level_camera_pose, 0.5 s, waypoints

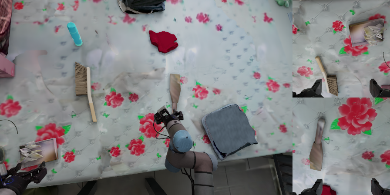R 237 913 157, -1 84 55, -98 9 -17, 88. L -374 816 -98, -2 88 48, -100 -1 -3, 88. Camera 1242, 13 96 25, 99 -14 0
R559728289499584555402509483088 L407704226498588548400499497088

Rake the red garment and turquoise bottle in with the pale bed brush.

R511753304492576564403509477088
